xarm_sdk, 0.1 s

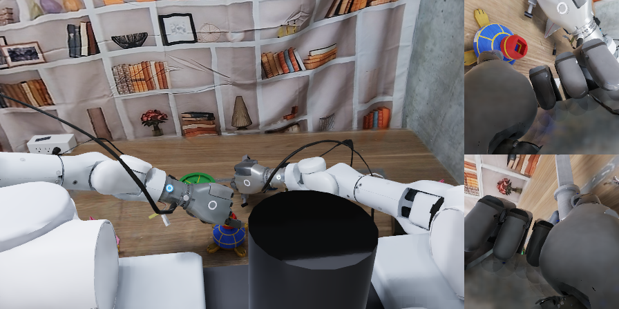R 706 -67 47, 89 -8 -45, -11 -99 -4, 22, tips -30 -157 225, -30 -190 228, -7 -148 128, 12 -151 122, 32 -151 116. L 474 24 112, 63 -25 -74, -23 -96 13, 53, tips -47 138 233, -47 201 233, -12 147 136, 10 150 133, 29 151 125. Camera -204 71 813, 80 -8 -59, -10 -99 0
right.set_servo_cartesian([706.1, -67.2, 46.9, -174.6, -63.2, -11.0])
right.set_gripper_position(197)
right.move_thumb(-30.0, -157.3, 224.9)
right.move_index(-29.6, -190.0, 227.7)
right.move_middle(-6.5, -147.9, 127.6)
right.move_ring(12.4, -150.9, 121.7)
right.move_little(31.7, -150.8, 115.8)
left.set_servo_cartesian([474.5, 23.9, 112.2, 170.3, -41.4, -7.0])
left.set_gripper_position(467)
left.move_thumb(-47.1, 137.7, 233.4)
left.move_index(-47.3, 201.0, 233.2)
left.move_middle(-12.4, 146.9, 136.0)
left.move_ring(10.2, 149.5, 132.7)
left.move_little(28.7, 151.4, 125.1)

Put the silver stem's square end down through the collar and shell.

right.set_servo_cartesian([708.1, -66.4, 50.8, -173.7, -63.5, -12.0])
right.set_gripper_position(0)
right.move_thumb(-30.2, -156.9, 225.3)
right.move_index(-29.5, -189.8, 227.6)
left.set_servo_cartesian([474.4, 23.7, 112.3, 170.2, -41.4, -7.0])
left.set_gripper_position(492)
left.move_thumb(-46.9, 138.2, 233.4)
left.move_index(-47.1, 200.4, 233.1)
